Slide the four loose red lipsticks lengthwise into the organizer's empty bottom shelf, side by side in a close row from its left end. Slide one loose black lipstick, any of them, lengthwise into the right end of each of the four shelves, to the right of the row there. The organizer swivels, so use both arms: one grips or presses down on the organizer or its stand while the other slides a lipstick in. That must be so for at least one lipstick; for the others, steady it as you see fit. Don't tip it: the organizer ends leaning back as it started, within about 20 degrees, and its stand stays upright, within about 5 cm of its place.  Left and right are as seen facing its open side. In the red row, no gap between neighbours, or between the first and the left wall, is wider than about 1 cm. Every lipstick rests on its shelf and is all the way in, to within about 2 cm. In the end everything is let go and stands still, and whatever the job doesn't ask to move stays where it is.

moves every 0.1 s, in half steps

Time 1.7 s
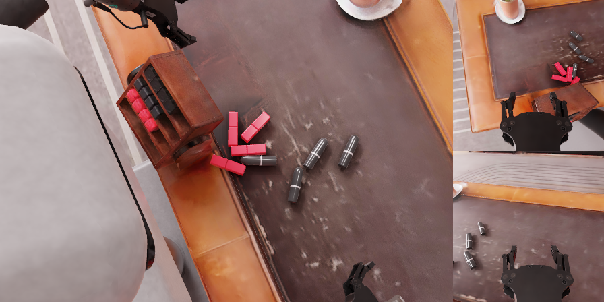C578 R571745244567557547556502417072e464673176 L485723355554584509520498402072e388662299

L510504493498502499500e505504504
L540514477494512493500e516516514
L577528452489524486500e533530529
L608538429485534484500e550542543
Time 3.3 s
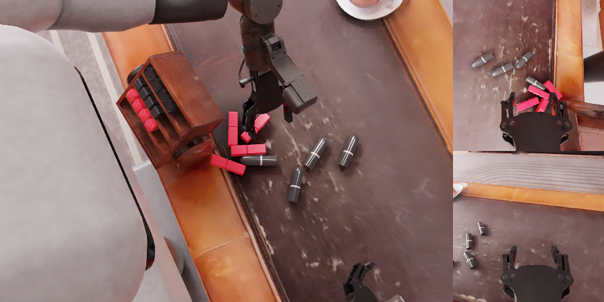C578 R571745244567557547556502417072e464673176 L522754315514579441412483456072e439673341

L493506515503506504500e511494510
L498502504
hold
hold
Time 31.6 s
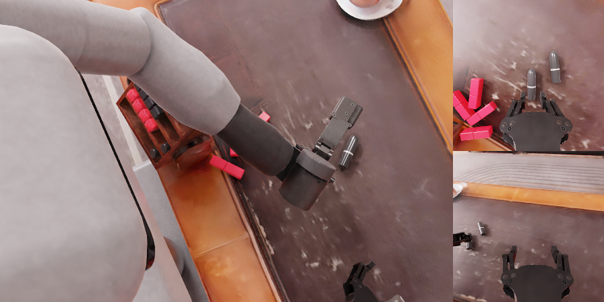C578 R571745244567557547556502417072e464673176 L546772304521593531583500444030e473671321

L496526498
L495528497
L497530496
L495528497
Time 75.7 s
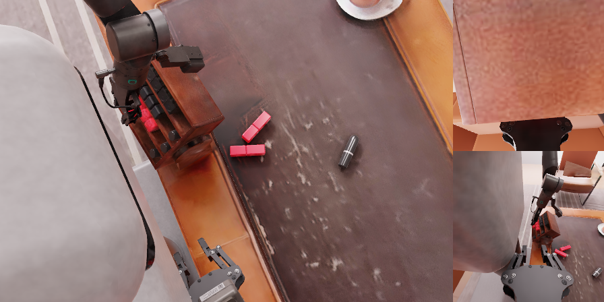C578 R490690257453542578585500552030e517621137 L452753322474595483541495409030e431630373

L542424519491530487500
L551420524492528485500
L558416527492528485500
L559416530492526485500
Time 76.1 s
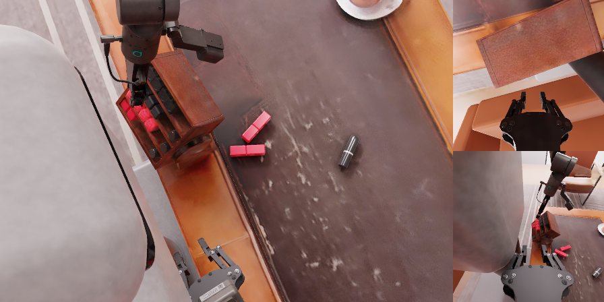C578 R490690257453542578585500552030e517621137 L461734327479596480517484403030e424621374

L561420531492524485500
L557424529492522488500
L536456517497512492500
L516486508
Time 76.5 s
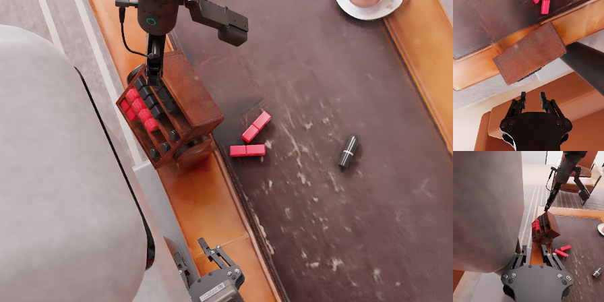C578 R490690257453542578585500552030e517621137 L469723331483596479504479402030e421616374

hold
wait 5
L503502504e500500500
L512510508502500496500e506502501
L528520515506500492500e513506501
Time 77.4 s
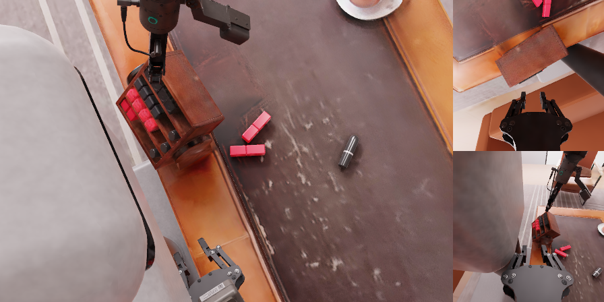C578 R490690257453542578585500552030e517621137 L471724332485597480503480402030e421617374

L540528523508498488500e521508503
L555534530507498485500e527510504
L565540535508500482500e533514504
L579544539510502478500e538518504
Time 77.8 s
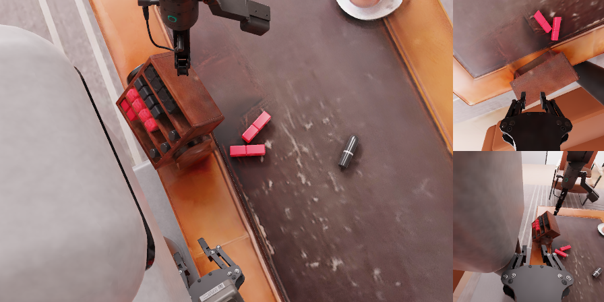C578 R490690257453542578585500552030e517621137 L482730338496599486501486401030e426618375

L586548538511506476500e543520502
L598548537511510472500e547522502
L605546531510514469500e551522499
L609542526509520467500e554524497
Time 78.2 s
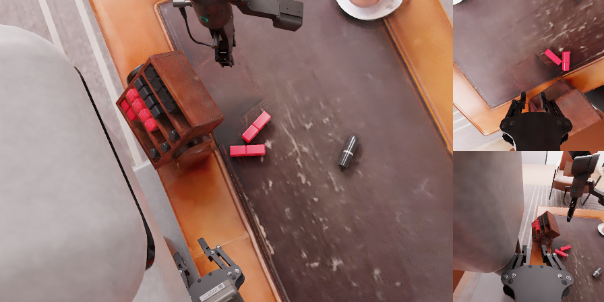C578 R490690257453542578585500552030e517621137 L506740347520598494489496401030e437623375

L613536517509528467500e556526493
L613532504509534467500e558528489
L609530484506540468500e561530487
L598528469505548469500e561530482
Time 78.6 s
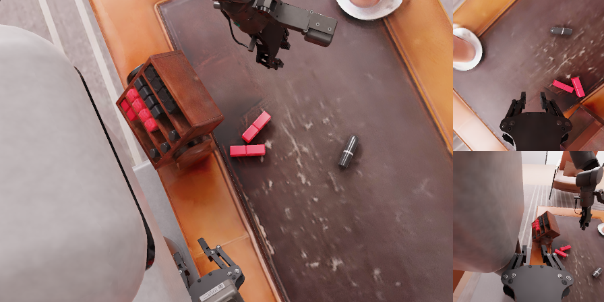C578 R490690257453542578585500552030e517621137 L528745348540591492466507406030e447628374

L586526454505554471500e560530480
L570528440505560476500e560530475
L548530430506566483500e560532471
L529534423506570487500e559530468
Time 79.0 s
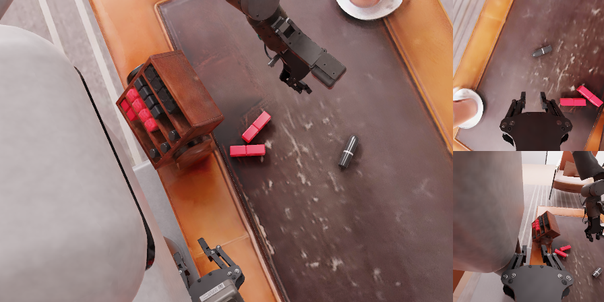C578 R490690257453542578585500552030e517621137 L545750333549583471426521436030e461635368

L509538423508572493500e556530464
L486544430511574496500e553528463
L471546438511574501500e549526461
L456548453513572506500e547526460
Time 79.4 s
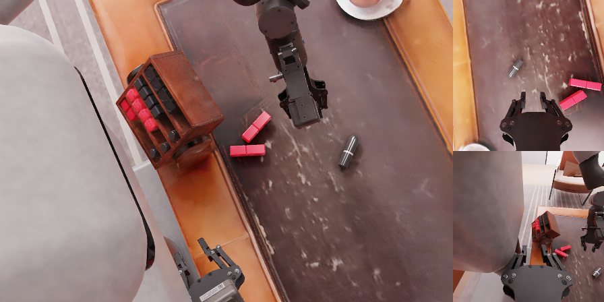C578 R490690257453542578585500552030e517621137 L541758319529585455404526486030e471640361

L450546470514568509500e543522460
L444546487517564510500e538520460
L446542501518560513500e534520461
L448534511517556515500e531518462
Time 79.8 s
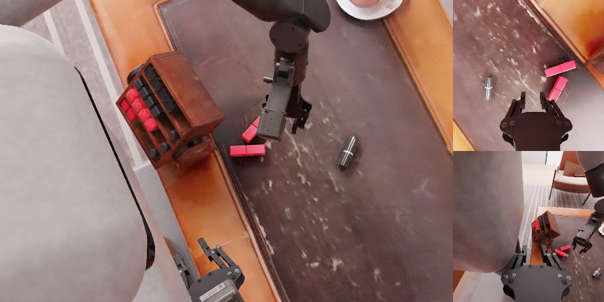C578 R490690257453542578585500552030e517621137 L530766318501591459408516535030e479644353

L458528520516550512500e527514466
L463522527516542512500e522512471
L469518528515534511500e518510475
L476512524512528508500e514508480
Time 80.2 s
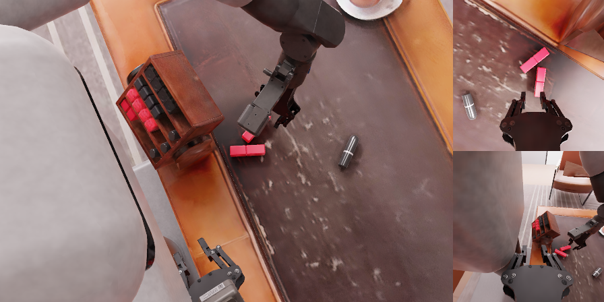C578 R490690257453542578585500552030e517621137 L523770324483595472421504561030e483646348

L483508518510520507500e509506485
L489504510505512504500e505504489
L496502500e503504495
hold
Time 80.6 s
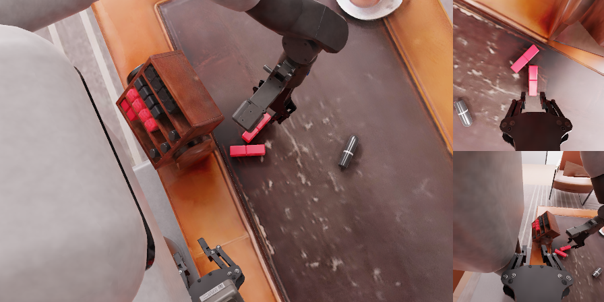C578 R490690257453542578585500552030e517621137 L521771326480595477426500567030e485646346

hold
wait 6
L498512499
L496524498
L493526497500502500500
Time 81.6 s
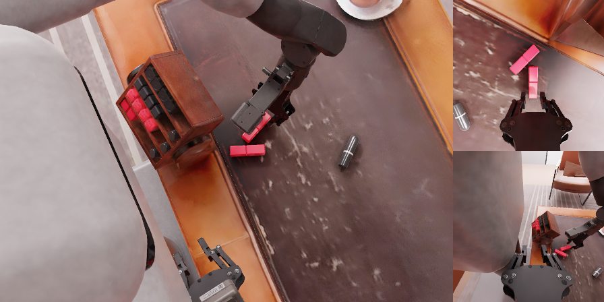C578 R490690257453542578585500552030e517621137 L520774325479595477426500568030e485649343

L494526499
L498528499
L498528499
L497522501
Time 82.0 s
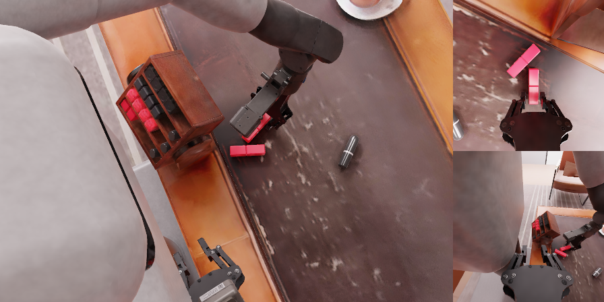C578 R490690257453542578585500552030e517621137 L520779325479595477427501568030e485653338

L499518502
L499510502502500501470
L500504500502500501470
L500502500500500500482
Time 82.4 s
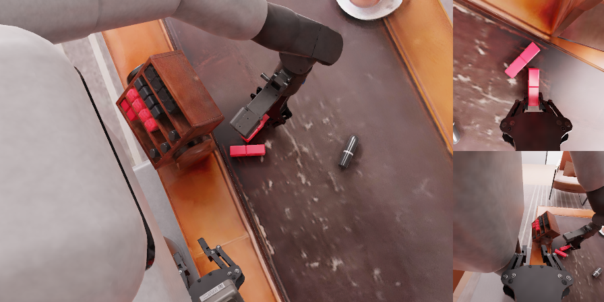C578 R490690257453542578585500552030e517621137 L520781325479595478427500568019e485655335

L500500500500500500482
L498500499500500500482
L498480508496492503490
L497460516495486506490
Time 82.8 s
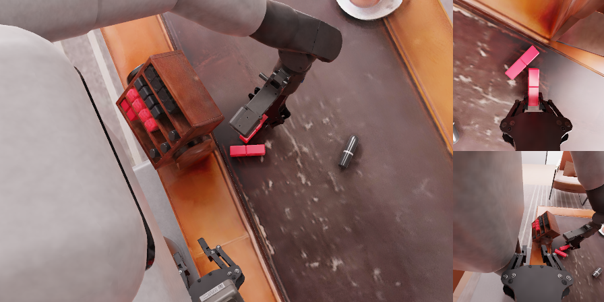C578 R490690257453542578585500552030e517621137 L519778326477594475425499566019e485654337

L502450538494482508490
L502446547491478509490
L499450559491476509490
L499454564491478509490
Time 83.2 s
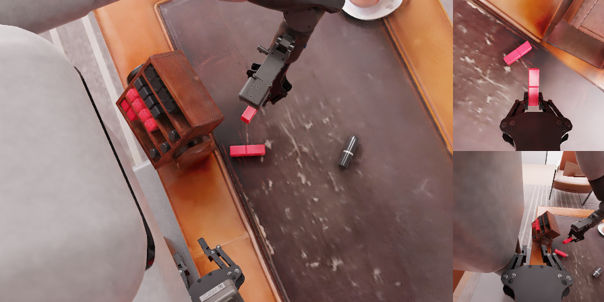C578 R490690257453542578585500552030e517621137 L518768335474590465416497554019e483651344

L501474540496488505490
L504494515
hold
hold
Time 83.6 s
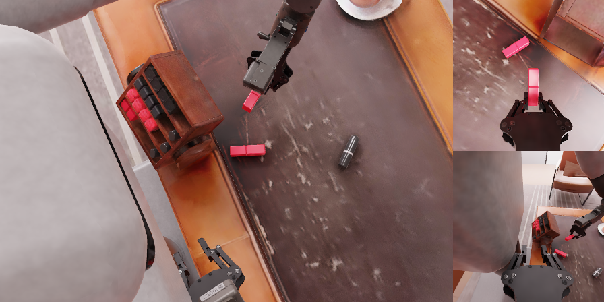C578 R490690257453542578585500552030e517621137 L518766338474590464414496551019e482651344

L502500496498496499490e497498505
L506502492495488496490e491496514
L507504490494476495490e481492526
L510502489490464493490e472490537
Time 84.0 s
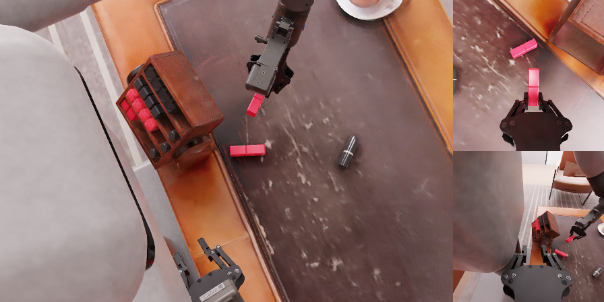C578 R490690257453542578585500552030e517621137 L519767336482589457408501540019e480650347

L514500489487452490490e463486547
L513496495485442489490e452480555
L509494509486434491490e444476558
L504492529487426494490e435474558
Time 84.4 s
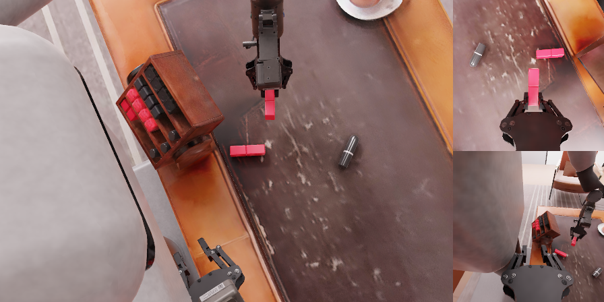C578 R490690257453542578585500552030e517621137 L524766336512584447401511494019e469646358

L491492547490418498490e426468558
L471494568494410504490e418462557
L442496581499408511490e411456553
L411500591502406519490e406452545
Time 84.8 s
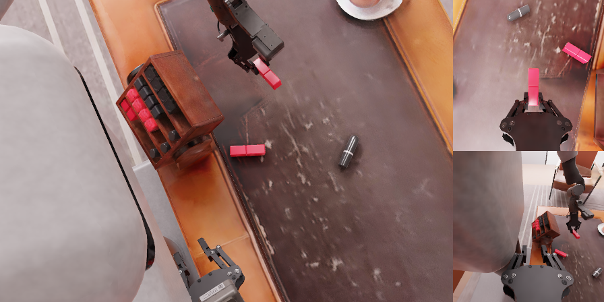C578 R490690257453542578585500552030e517621137 L517765351541584465427507432019e453638369

L377502588503406526490e403450537
L339504575504410535490e401448527
L310500548503416541490e401446518
L290490515502424547490e403446510
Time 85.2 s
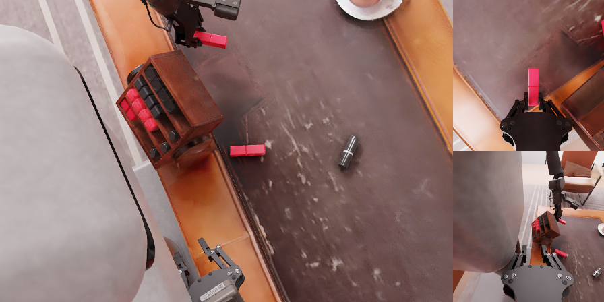C578 R490690257453542578585500552030e517621137 L488766366534593492477500403019e435629374

L285476479498432552490e407446501
L291462447493442552490e412446494
L306450423490450550490e420450487
L330440405485460546490e428454484
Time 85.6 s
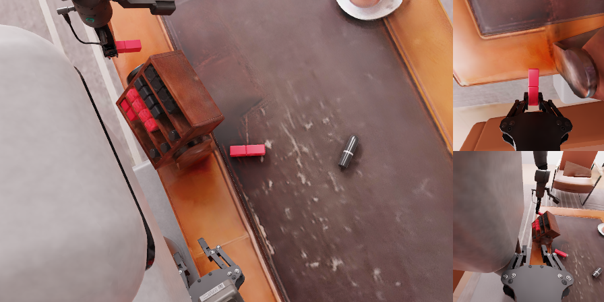C578 R490690257453542578585500552030e517621137 L440758355494600495526497404019e416618373

L356434398483468541490e438458482
L385434402484476534490e448464480
L415442416486482526490e459472483
L443454438489488519490e471480486
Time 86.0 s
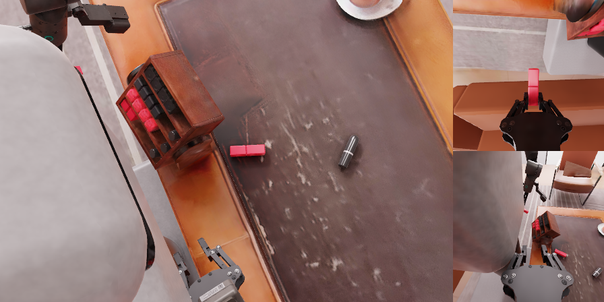C578 R490690257453542578585500552030e517621137 L418746337473595482543495410019e406611369

L469472461493494510490e482490492
L492488485e493496497
L497496496
hold
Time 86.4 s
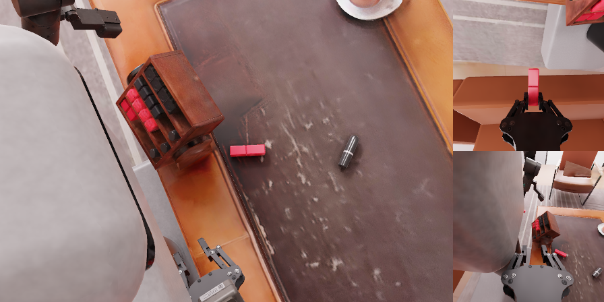C578 R490690257453542578585500552030e517621137 L415743334471594480544495411019e405610368

hold
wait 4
L516506499503500499490e515510507
L556518493507500499490e542534519
L599528467511500496490e571566527
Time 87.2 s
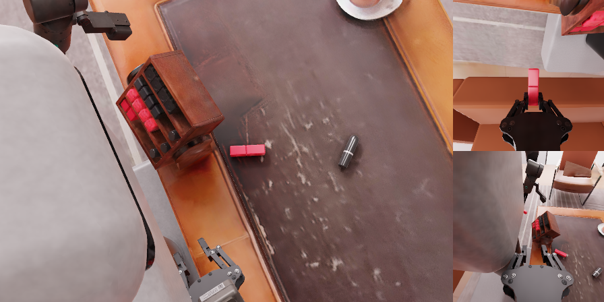C578 R490690257453542578585500552030e517621137 L423745333471594483546498411019e409615370

L619532425508496497490e586592520
L606520386501492503490e582606505
L579508373495488506490e564602490
L543500403493492506490e537570486
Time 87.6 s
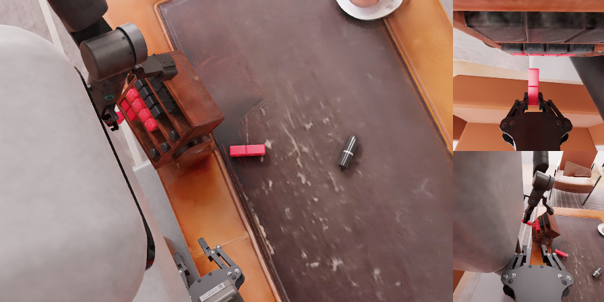C578 R490690257453542578585500552030e517621137 L441748313469594483552501414019e423632372

L518500456e515530492
L503500488
hold
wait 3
L508508506
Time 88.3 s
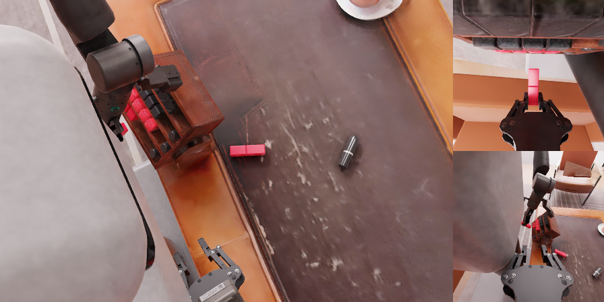C578 R490690257453542578585500552030e517621137 L442748309469593482552501415019e425635371

L517516510
L523520513
L524520511
L523520513
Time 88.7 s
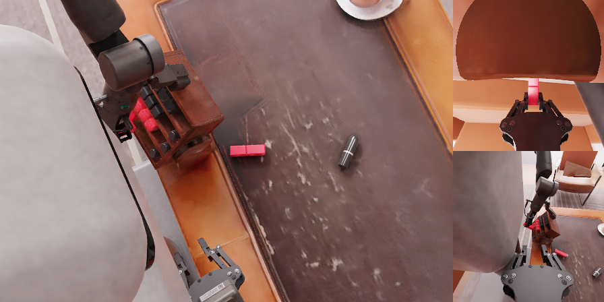C578 R490690257453542578585500552030e517621137 L446752311469593482552501415019e428638370

L523518513
L525518514
L521516512
L520518514
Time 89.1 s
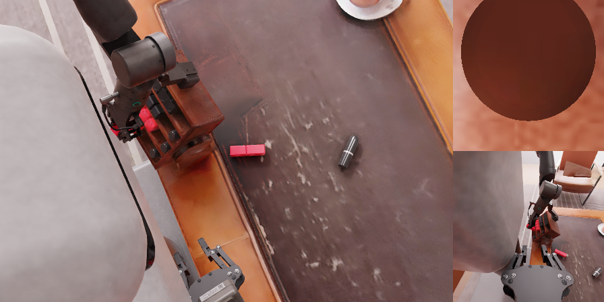C578 R490690257453542578585500552030e517621137 L450756314469593482552501415019e430640370

L520520514
L522518515
L516514514e499512493
L510512516e494512495
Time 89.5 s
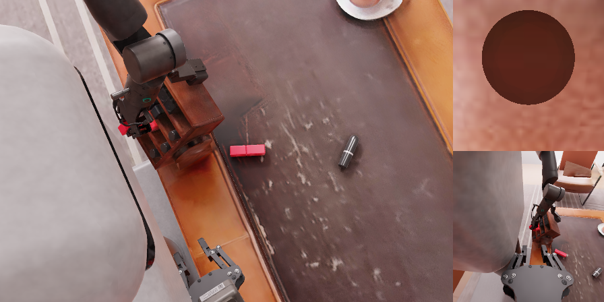C578 R490690257453542578585500552030e517621137 L453759317469593482552500415019e431642369

L502508510499500502514
L501504503
hold
L500502500500500500493
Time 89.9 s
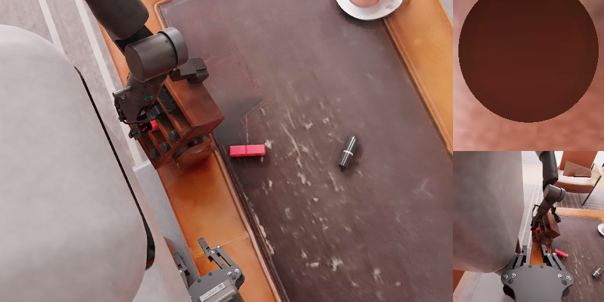C578 R490690257453542578585500552030e517621137 L453760317468593481552501415031e431642369

L500500500500500500491
L500500500500500500494
hold
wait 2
L502482501493506492508
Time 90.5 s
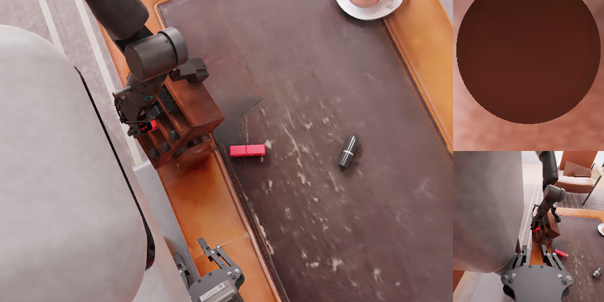C578 R490690257453542578585500552030e517621137 L453759317469593481551499414024e430641369

L502462501487512485508
L514440513484514482505
L526430519481518480500
L541422530481518478500
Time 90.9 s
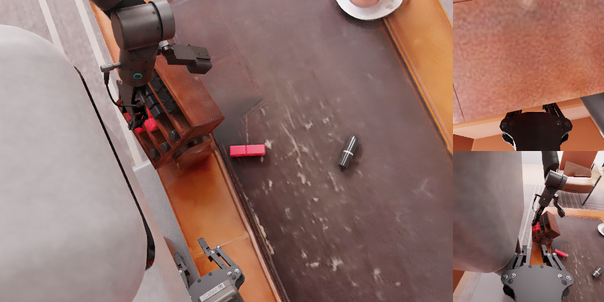C578 R490690257453542578585500552030e517621137 L457747319479593471539481410030e423631372

L546418535481516478500
L553416538482516476500
L555414539482516476500
L553418538483514479500
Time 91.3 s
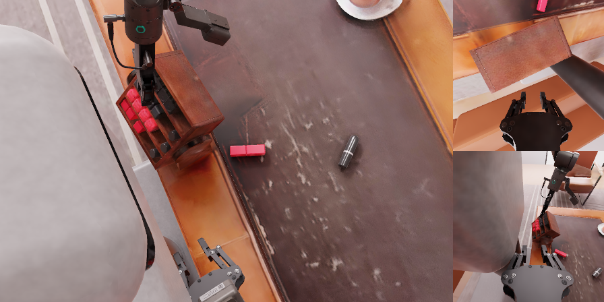C578 R490690257453542578585500552030e517621137 L466730325489590459523462410030e416620372

L550422539486512482500
L532456526493506490500
L513488515
hold
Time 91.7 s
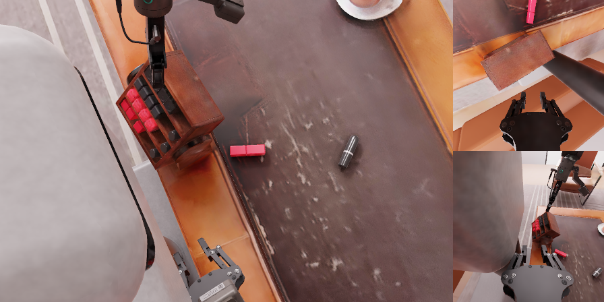C578 R490690257453542578585500552030e517621137 L471722329493589455517457411030e414616372

hold
L503502504e500500500
L510508507502500496500e504502502
L524516511504502491500e508508502
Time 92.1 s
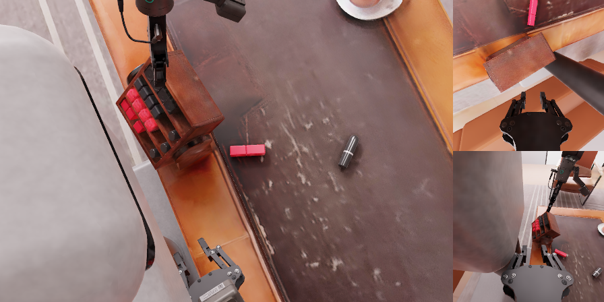C578 R490690257453542578585500552030e517621137 L472723330494589456516457411030e414617372

L534526512508504488500e516514503
L544534514509506485500e522520504
L554540516508508482500e529524505
L566542515508510477500e533528504
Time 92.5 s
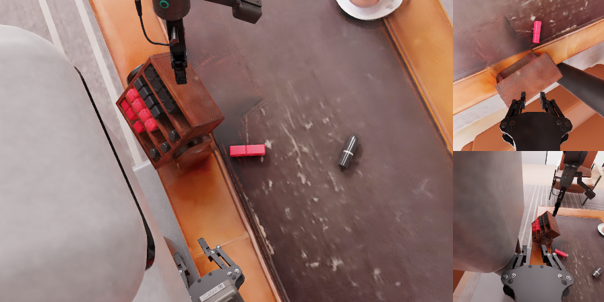C578 R490690257453542578585500552030e517621137 L483731334504593463506462408030e419621373

L575544515510512474500e538530504
L582544509511516472500e543532502
L587544503512522470500e548536500
L594540493511526467500e554538499
